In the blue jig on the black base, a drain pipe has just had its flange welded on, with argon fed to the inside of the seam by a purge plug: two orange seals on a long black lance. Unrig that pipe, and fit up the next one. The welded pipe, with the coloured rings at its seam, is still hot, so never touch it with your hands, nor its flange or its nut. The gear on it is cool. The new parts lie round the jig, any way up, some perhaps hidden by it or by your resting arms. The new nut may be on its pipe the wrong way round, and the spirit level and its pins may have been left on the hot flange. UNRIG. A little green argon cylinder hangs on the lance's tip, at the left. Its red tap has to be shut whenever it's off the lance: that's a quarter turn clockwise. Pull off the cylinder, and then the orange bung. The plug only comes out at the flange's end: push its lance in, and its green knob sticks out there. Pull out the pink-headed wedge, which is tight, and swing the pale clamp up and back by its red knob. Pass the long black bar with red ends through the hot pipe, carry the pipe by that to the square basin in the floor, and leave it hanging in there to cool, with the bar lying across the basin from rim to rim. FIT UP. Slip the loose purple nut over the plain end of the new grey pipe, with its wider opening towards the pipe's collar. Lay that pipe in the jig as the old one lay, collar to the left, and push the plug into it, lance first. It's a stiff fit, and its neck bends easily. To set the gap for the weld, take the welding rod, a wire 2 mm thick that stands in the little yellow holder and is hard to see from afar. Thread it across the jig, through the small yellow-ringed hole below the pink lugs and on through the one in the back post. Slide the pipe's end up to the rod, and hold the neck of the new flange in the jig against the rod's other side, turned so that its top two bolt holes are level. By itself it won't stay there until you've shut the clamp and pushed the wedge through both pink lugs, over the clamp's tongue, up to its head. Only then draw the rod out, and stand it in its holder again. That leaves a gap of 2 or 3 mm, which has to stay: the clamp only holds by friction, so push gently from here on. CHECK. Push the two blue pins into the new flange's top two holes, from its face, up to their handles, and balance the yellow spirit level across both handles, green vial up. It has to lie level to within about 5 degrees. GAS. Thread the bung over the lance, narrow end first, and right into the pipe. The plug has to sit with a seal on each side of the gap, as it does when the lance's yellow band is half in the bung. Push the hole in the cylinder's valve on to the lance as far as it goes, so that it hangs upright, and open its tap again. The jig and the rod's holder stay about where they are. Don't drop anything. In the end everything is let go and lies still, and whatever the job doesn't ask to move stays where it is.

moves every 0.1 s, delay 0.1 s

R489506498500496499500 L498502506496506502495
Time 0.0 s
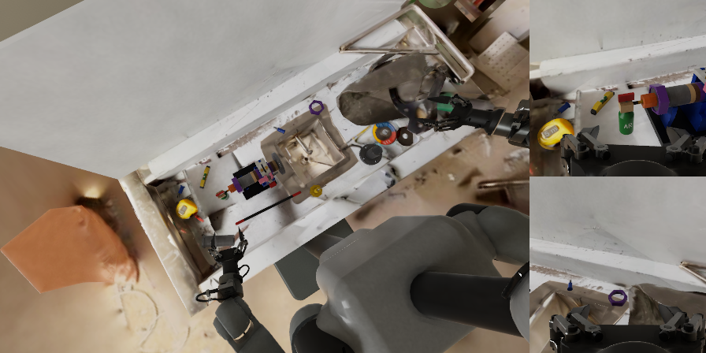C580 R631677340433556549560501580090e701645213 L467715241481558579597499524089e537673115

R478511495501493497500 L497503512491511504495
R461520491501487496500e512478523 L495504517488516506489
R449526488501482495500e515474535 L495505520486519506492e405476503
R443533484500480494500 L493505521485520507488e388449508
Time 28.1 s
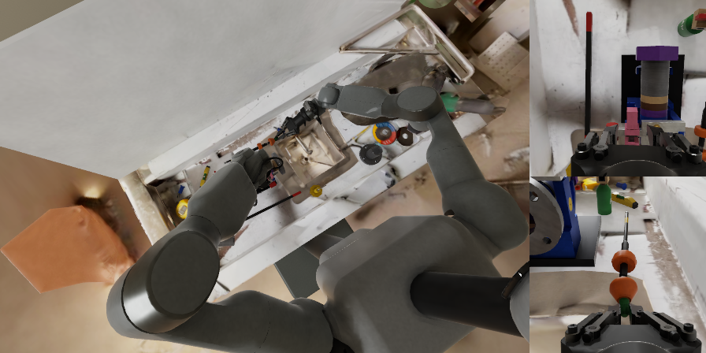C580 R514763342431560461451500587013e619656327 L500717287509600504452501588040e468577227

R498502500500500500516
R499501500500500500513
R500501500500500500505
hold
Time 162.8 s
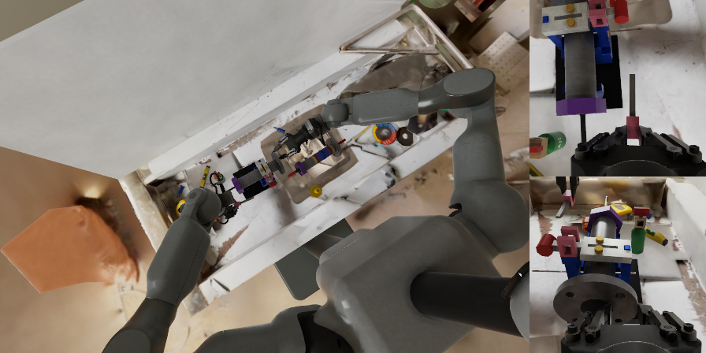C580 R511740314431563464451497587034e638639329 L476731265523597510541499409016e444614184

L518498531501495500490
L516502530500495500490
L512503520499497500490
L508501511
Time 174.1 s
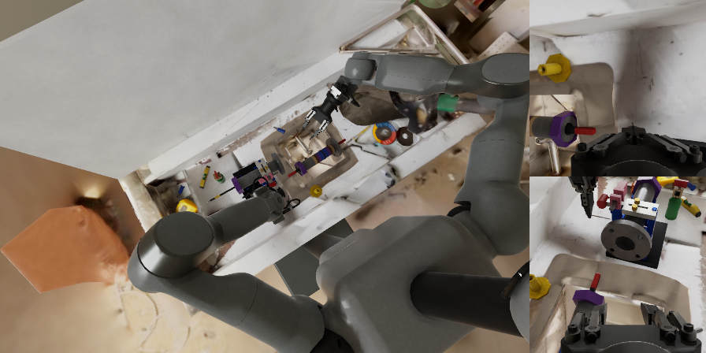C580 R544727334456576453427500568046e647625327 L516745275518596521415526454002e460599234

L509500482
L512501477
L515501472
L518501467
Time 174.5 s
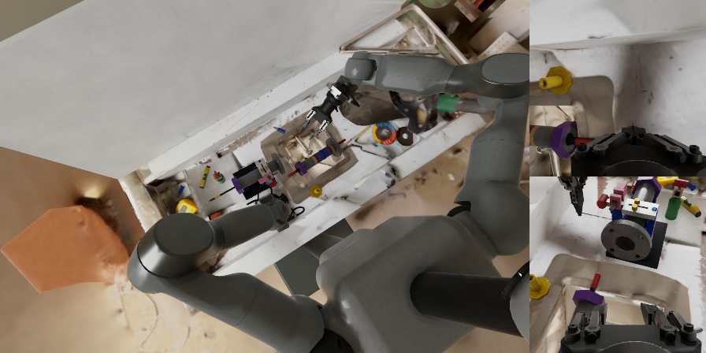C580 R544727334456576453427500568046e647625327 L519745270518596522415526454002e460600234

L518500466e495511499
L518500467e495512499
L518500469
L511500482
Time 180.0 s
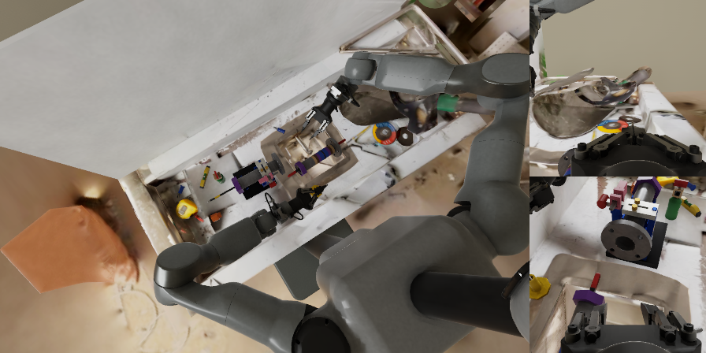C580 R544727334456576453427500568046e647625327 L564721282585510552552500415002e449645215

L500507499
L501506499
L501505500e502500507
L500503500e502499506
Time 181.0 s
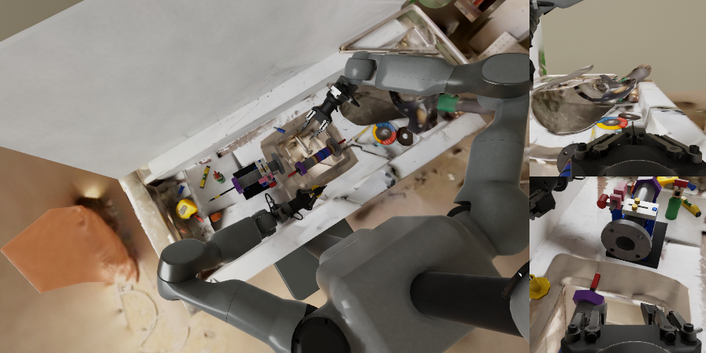C580 R544727334456576453427500568046e647625327 L565724282585510552552500415002e450646217

R491514508500519496500 L500500500500500500515
R490517508500522495500 L500500500500500500505
R489518508500523496496
R489518507500523496500
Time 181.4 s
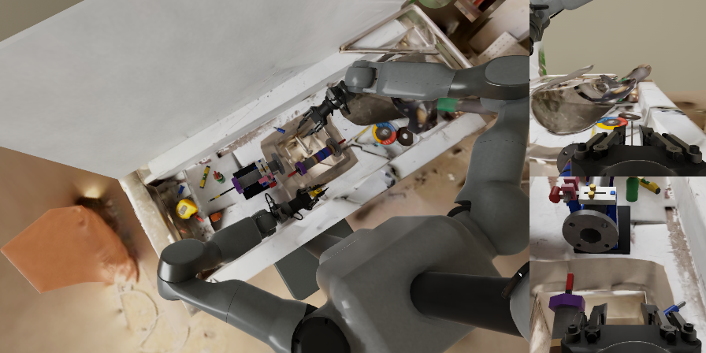C580 R540734340449580469451502587046e650626327 L565724282585510552552500415020e450646217

R489518508500523495495
R487517507500522496500
R486517507500522496500
R486518506499523495500
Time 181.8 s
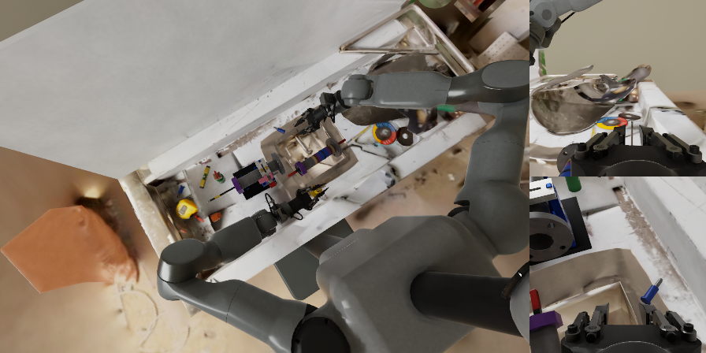C580 R536741345447584489485503599041e650629326 L565724282585510552552500415020e449646217

R485518505500523496500 L490499494
R485519505500522496500 L480498487
R486520503499522495495e475510506 L475495488499500502500
R485518505500522496495e469508507 L476491492498500504500
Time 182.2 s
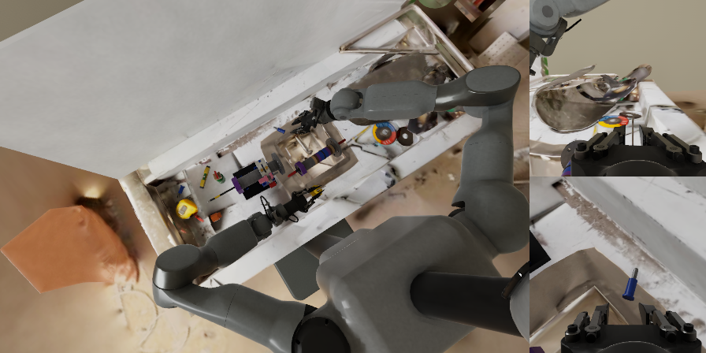C580 R531748350452588508522503598040e645635328 L559724279585511552552500415020e448643213

R486515506501518496495 L476481506495500509500
R488514505500515496500 L476475516492501513500
R491508502500508498500 L472462526491502518500e495440481
R494503499e487492503 L467459529489502521500e500437481
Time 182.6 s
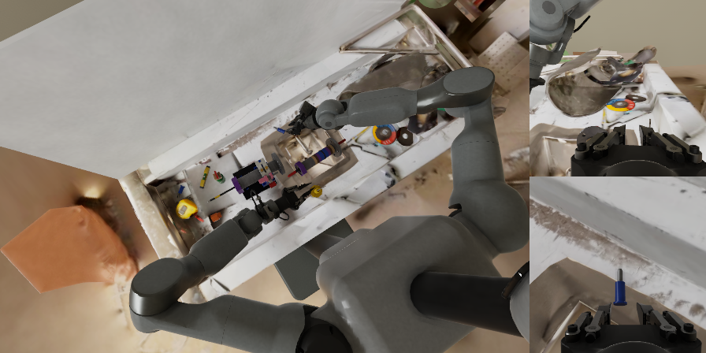C580 R527754353461590519545500589035e635638329 L548718283582530549552499415020e445626207

Re491486503 L466454532490501521500
R499499502 L466457531490502522500
R499499502 L463471524489502522500
L459483522490501522500
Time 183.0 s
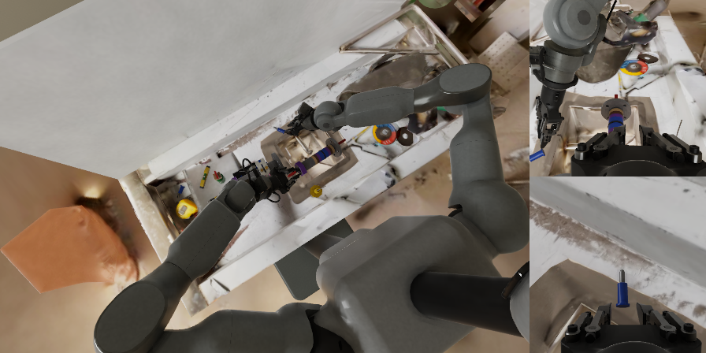C580 R527754353461590520546500589035e632636330 L533703294568562539551499414020e448602205

Re493489502 L455502513489501523500
Re492487502 L454514508489501523500
R499498502 L451528500488501522500
R498499501 L449536496487501522500
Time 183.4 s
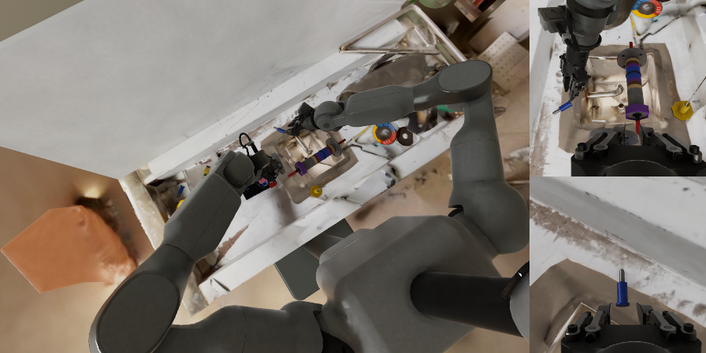C580 R527755353461590520546500589035e631633331 L515706298544586525549501413020e456588214

L450539494487500522500
L453539493488500521500e519501539
Re493491501 L463531493490500517500e517503533
Re492489501 L472524495492500512500
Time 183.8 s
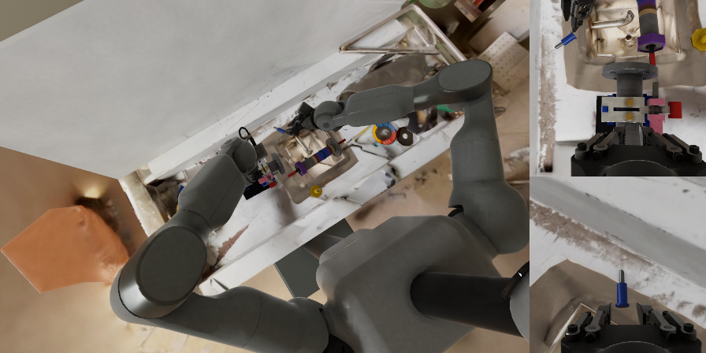C580 R527755353461590520546501589035e630633331 L495720295516598509548500412020e463586228

R499499502 L486512498496501506500
R499499502 L495505499
hold
hold
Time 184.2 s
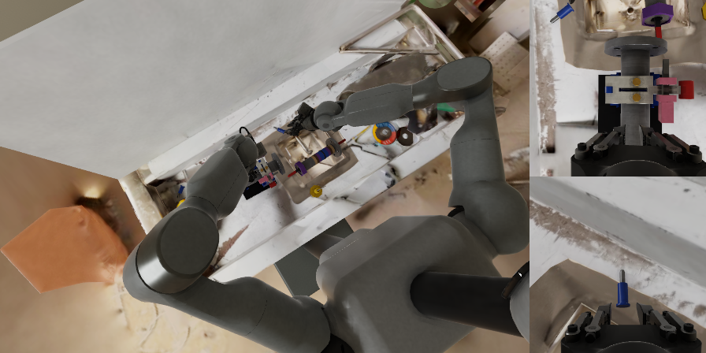C580 R527755353461590520546500589035e628631331 L490725295508600504548500412020e467586234

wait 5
R495510502
R491520504
R491527504
R491528503500499500500
R494521502
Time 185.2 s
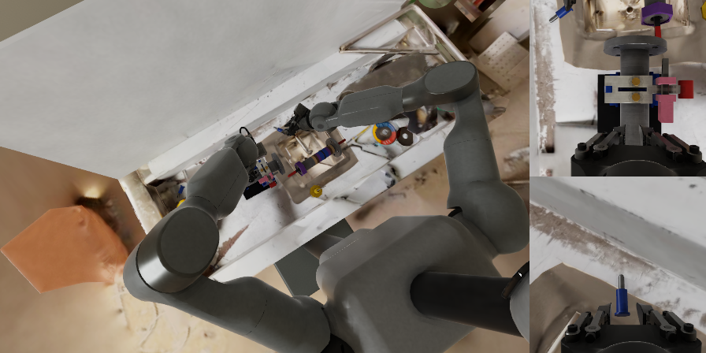C580 R523761355461590520546501589035e623634331 L490725294508600504548500412020e467587234

R497514500
R498506500500499499485
R499503500500499499485e494498500
R500502500500500500471
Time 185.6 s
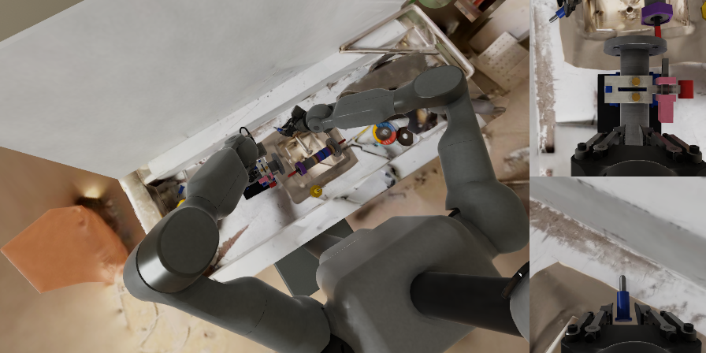C580 R521766356461590519545501589026e620637331 L490725294508600504548500412020e467587234

R500501500500500500478
R501500500500500500486
R501500500500500500486
R501500499500500500486
R501492498500499500490
R502484496500498500490
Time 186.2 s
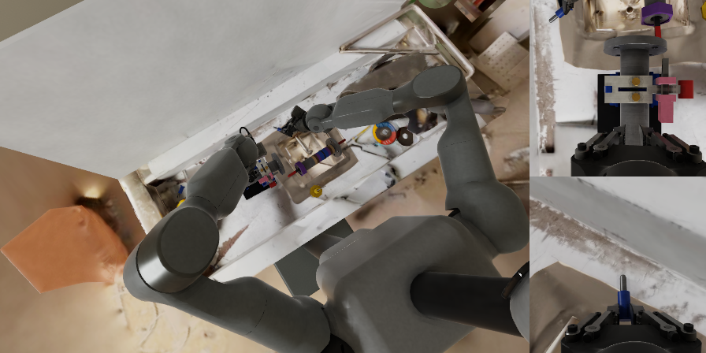C580 R521766355461590519545501589016e620636331 L490725294508600504548500412020e467587234

R505479486500491501490
R509478475500484501490
R514476463500478501490
R515472458500475502490
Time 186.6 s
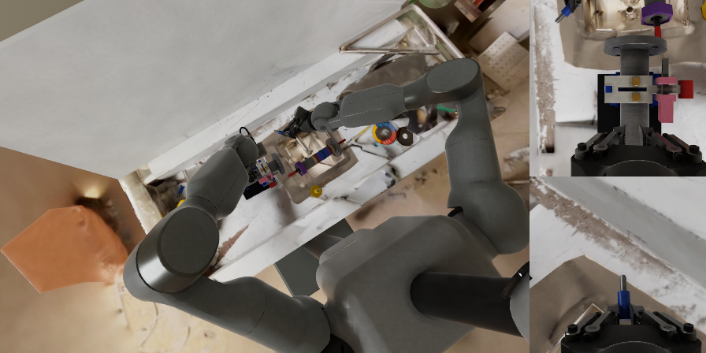C580 R522759350457589514533501594016e624631331 L490725294508600504548500412020e467587234

R516470456500474502490
R515469458500474502490
R514469457500474503490
R514470458501475503490
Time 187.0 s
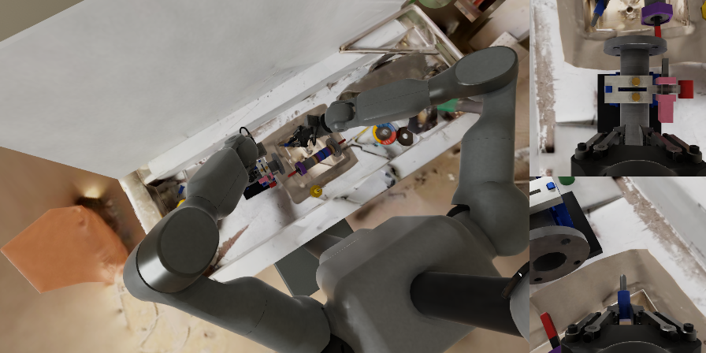C580 R528748331453588496495502600016e633620330 L490725294508600504548500412020e467587234

R514472459501476502490
R512473461500477502490
R507480472500484502490
R503487482501490501490
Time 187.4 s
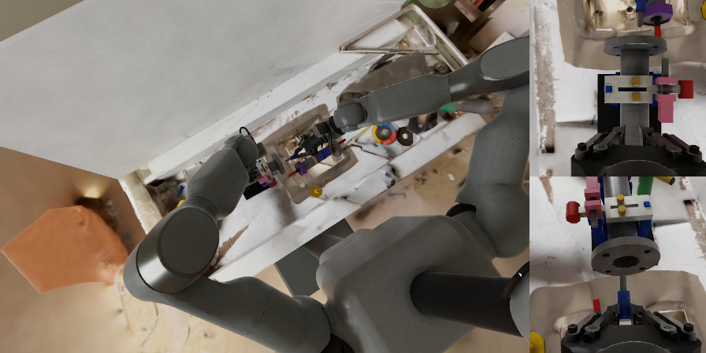C580 R533736313455586478458501591016e638611328 L490725294508600504548500412020e467587234

R499494489500495500490
R495497493
R494499495
R494500497
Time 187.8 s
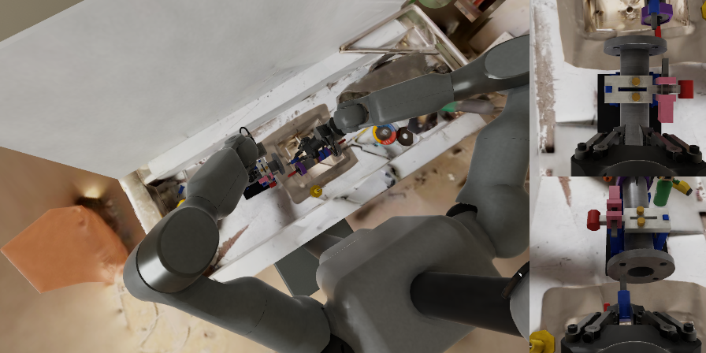C580 R533734309456586475452501588016e638609328 L490725294508600504548500412020e467587234

R497501498
hold
hold
hold
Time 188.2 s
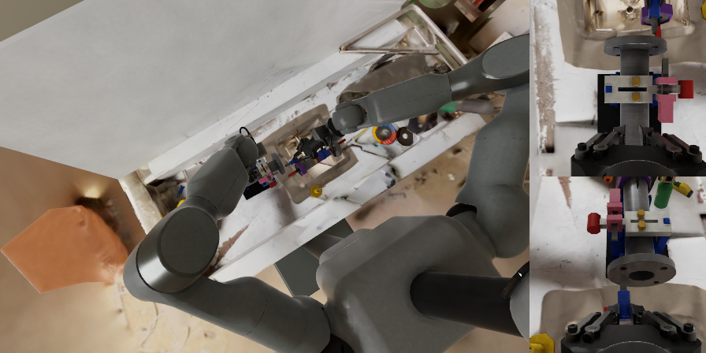C580 R532734308456586475452501587016e636609328 L490725294508600504548500412020e467587234

R498500499501501500509
R496499498501502500500
R495498494499502500500
R495499494
R497500496
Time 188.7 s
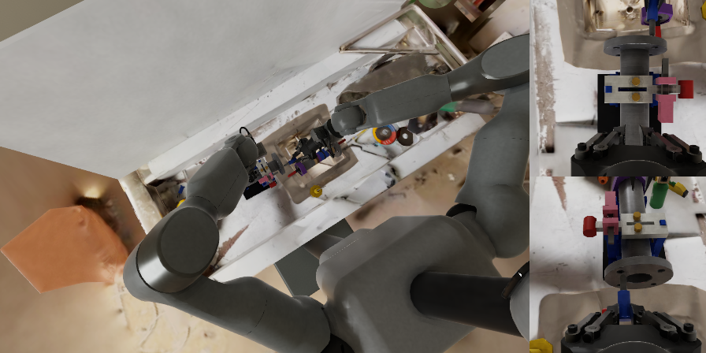C580 R530733308455586477454500589016e636609328 L490725294508600504548500412020e467587234

R498500496
R497500496
R497499496
R496499496
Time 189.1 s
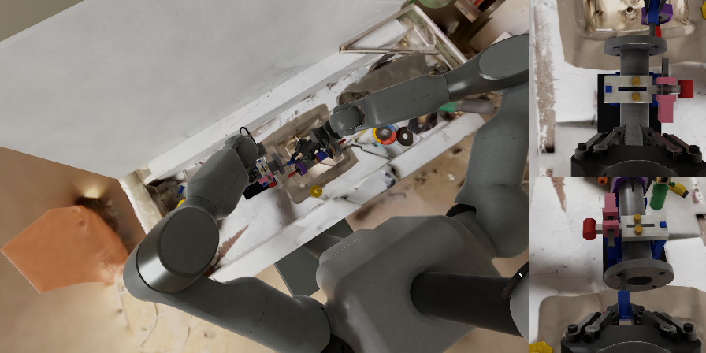C580 R529734307456587477454500589016e635609329 L490725294508600504548500412020e467587234

R494499495
R494498495
R496498496
R497498498
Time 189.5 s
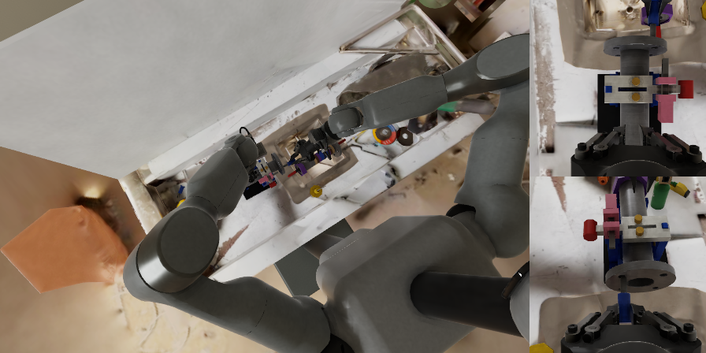C580 R529734306456587477454501589016e634610329 L490725294508600504548500412020e467587234

R497498498
R497498498
R498498499
R498498499
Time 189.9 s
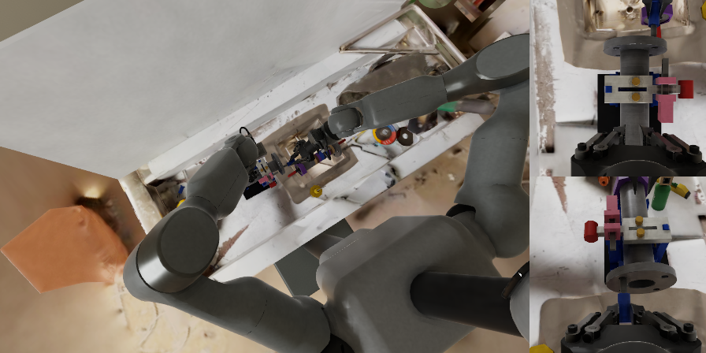C580 R528734306456587477454501589016e634610329 L490725294508600504548500412020e467587234

R498498499
R498498499
R498498499
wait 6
R503500502501500500490
R507500504
R509500505501500499490
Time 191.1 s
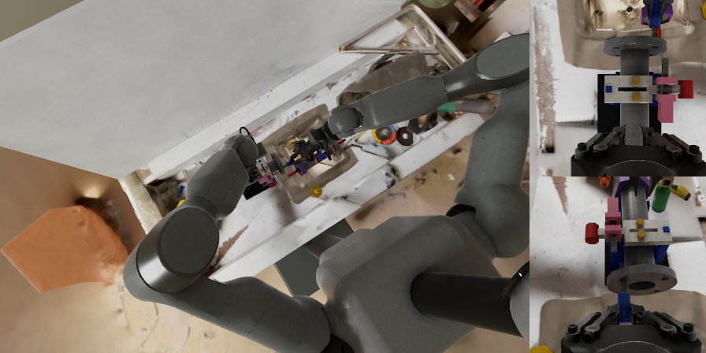C580 R528733306455586477454500589016e634609329 L490725294508600504548500412020e467587234

R510500506
R512501504501500497490
R512502504
R509502502
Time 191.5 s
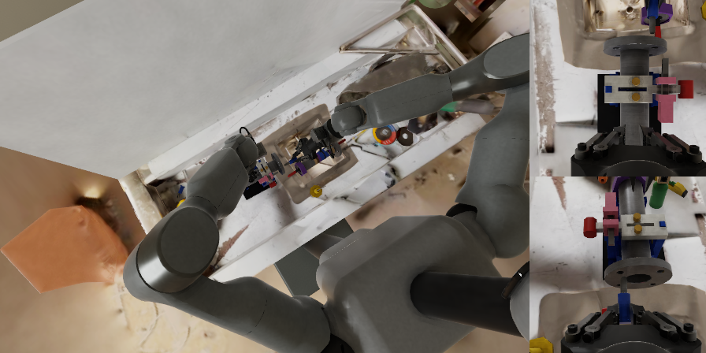C580 R531732308456587478454499589016e636608328 L490725294508600504548500412020e467587234

R505503500
R502503498
R500503497
R499504496
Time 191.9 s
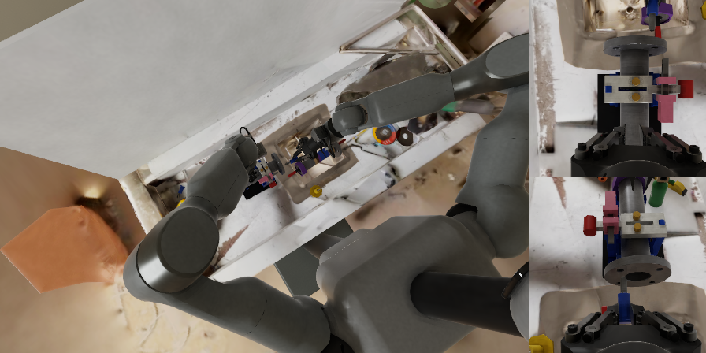C580 R531732308456587478454499589016e636608328 L490725294508600504548500412020e467587234

R499504496
R500504497
R501503499
R503503500
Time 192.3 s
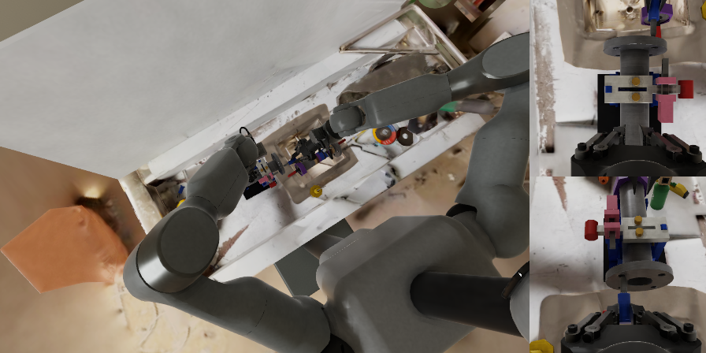C580 R529732307457587478454499589016e635608328 L490725294508600504548500412020e467587234

R503504500
R503504500
R504504500
R504503501
R504503501
R504503501
R504503501
R504503501
R503503501
R502502500
hold
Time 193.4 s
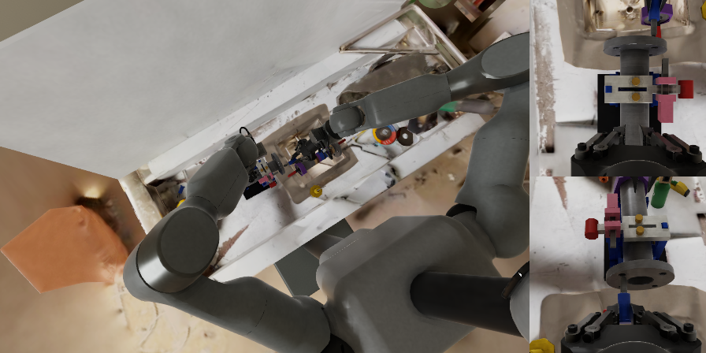C580 R530732307457588478454500589016e635608328 L490725294508600504548500412020e467587234

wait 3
R499502499501499498509
R498503498502498496500
R495501497501499497500
R493499497
R494499498
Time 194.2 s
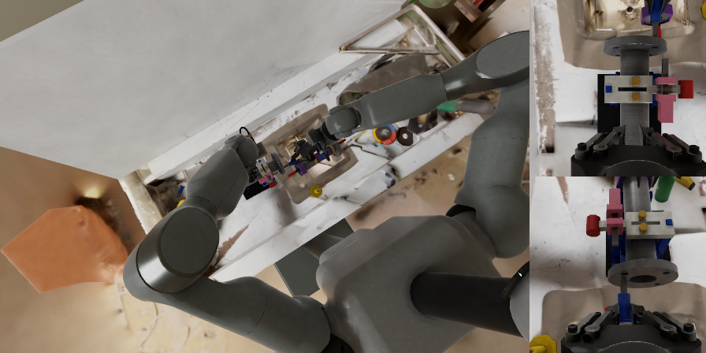C580 R530733306461590479453500588016e631607329 L490725294508600504548500412020e467587234

R495500498e491494500
R495500497e490494499
R495499498
R496498498
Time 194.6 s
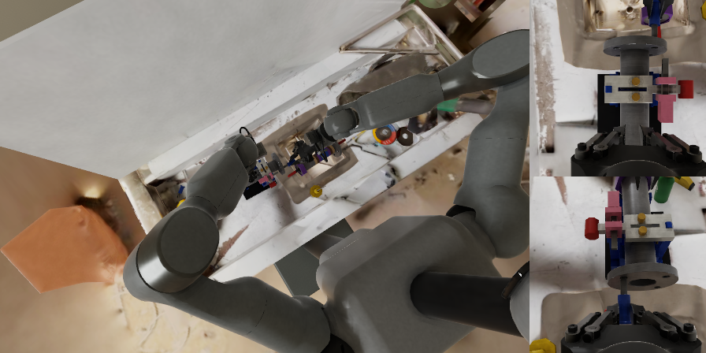C580 R528734306461590479453501588016e628606329 L490725294508600504548500412020e467587234

R498499499
R498499499
R498499499
R498499499
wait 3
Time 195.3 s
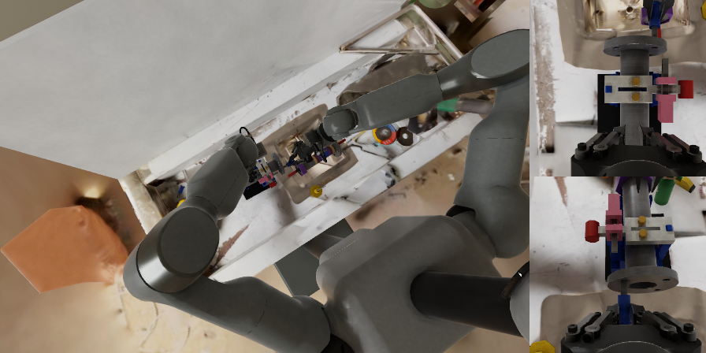C580 R528734305461590479453500588016e628606329 L490725294508600504548500412020e467587234

hold
R497499499
R494500497
R495500498
R496500498
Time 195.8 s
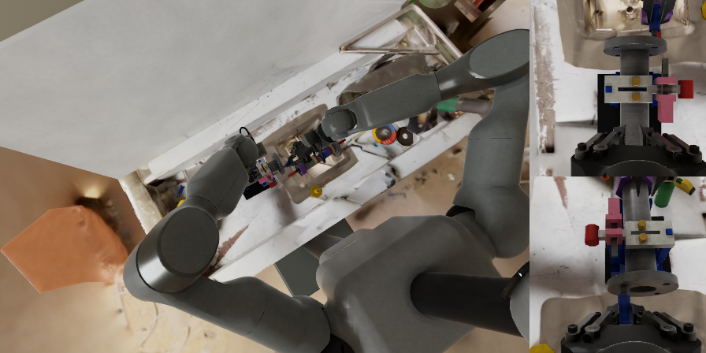C580 R526733305461590479453500588016e627606329 L490725294508600504548500412020e467587234

R496501498
R496501498
R496501498e491495499
R496501498e490494499
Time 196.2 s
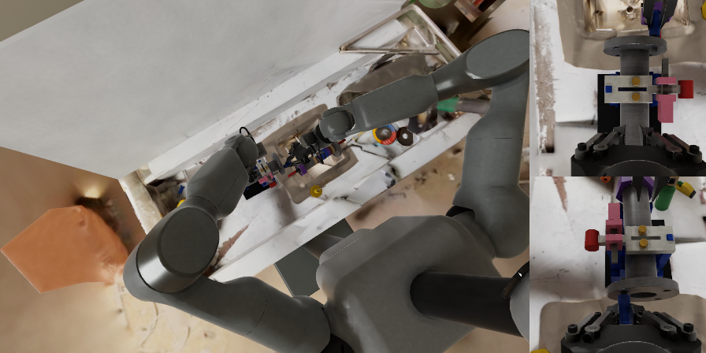C580 R524733304461589479453500588016e625606329 L490725294508600504548500412020e467587234

R497501498
R498501499
R499501499501500500514
R499501499500500500512
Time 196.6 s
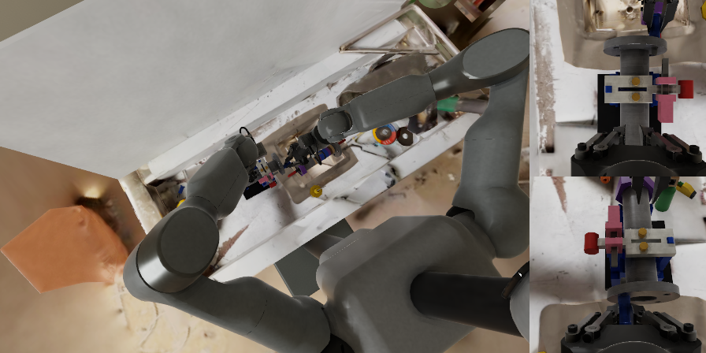C580 R523733303461590479453500588018e622605329 L490725294508600504548500412020e467587234

R501501498500499500508
hold
hold
hold
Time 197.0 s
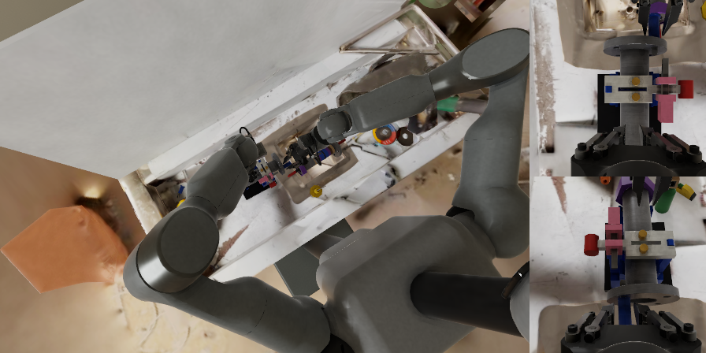C580 R523733303461590479453500588027e622605329 L490725294508600504548500412020e467587234

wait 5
R507490504 L490495497
R513479507 L480491494
R515475513499501502500 L467490491501498500500
R515476514499501503500 L460492490502496499500
R519491522496501509500 L451504490503492498500e485503476
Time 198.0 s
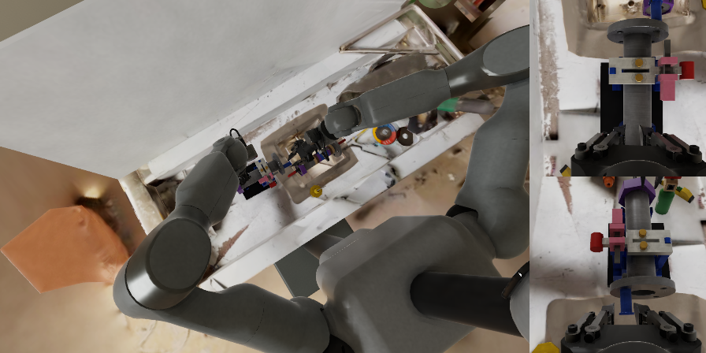C580 R528726305460589478452500588027e630602327 L481722292508600504548500412020e464585228

R520503528492500515500 L446514492504488497500e480514477
R524514533491503513500 L454517492503489497505
R521515531493504511500 L466515494503492498505
R518513526493502511500 L472513497503493498500
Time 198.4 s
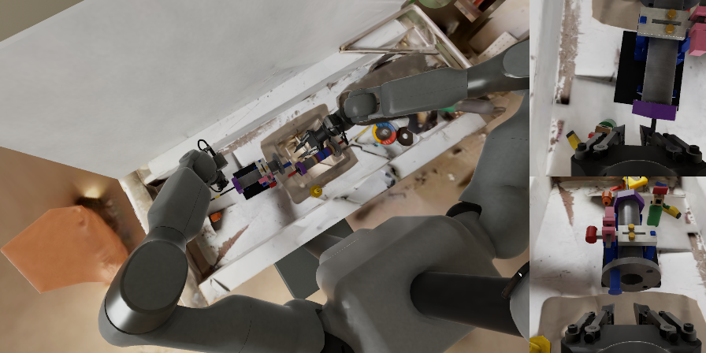C580 R534726314445577469451499587027e646607326 L463727288511599510560502420022e457589220

R519513526493502510500 L471514496503492498500
R519514527494502510500 L471514496503492498500
R519514526494502510500 L471514496502493497500
R518515526493501510500 L471514496502493497500
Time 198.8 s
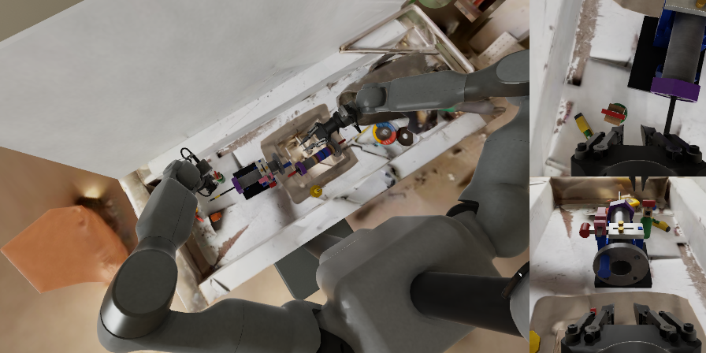C580 R540730322433563462451499587027e652617325 L452732287513598516568503426024e453595215

R517514526493501511500 L470514496503492498500
R519516528493502511500e501538500 L459519493504489497505e487526484
R520518528493501512500e499546499 L448524492505486496505
R514514520496502507500 L441527491505485496506
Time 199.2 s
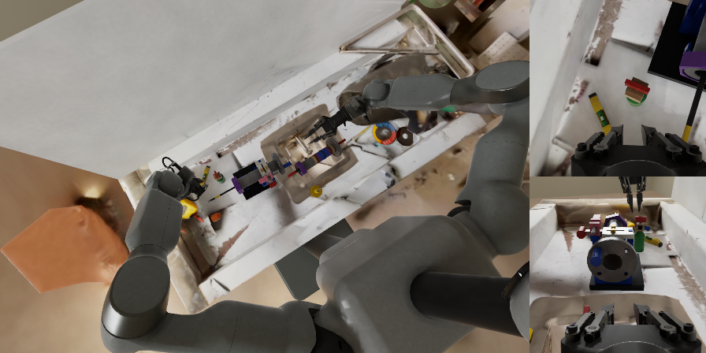C580 R546733331423546456450500587027e653628325 L438739285516596522577502436027e449604211

R507511509 L442526494505485496500
L443524494505486496500
R499499502e507508496 L444523492505487496500
R499499502e508510496 L453519494504489498500
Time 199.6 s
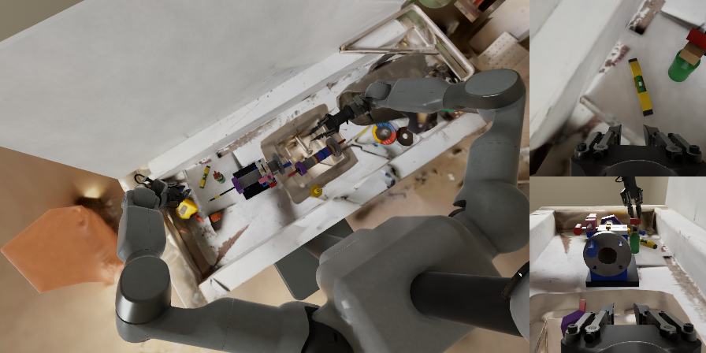C580 R549736334421542456451500587027e653635325 L416749282518593532588500453031e445618209

R501499503 L461515495503491499500
R502500502 L480507499502495499500e500519498
R501501502 L491502500
L500499502
